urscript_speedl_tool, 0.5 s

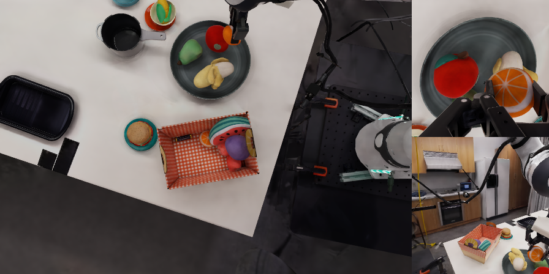R 75 868 342, -9 94 -34, 8 -33 -94, 43. Camera 1041, 0 100 7, 100 0 0

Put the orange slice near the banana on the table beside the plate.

speedl(in_tool([0.100, -0.206, 0.034, 0.10, -0.08, 0.04]), a=5)
rq_move(247)
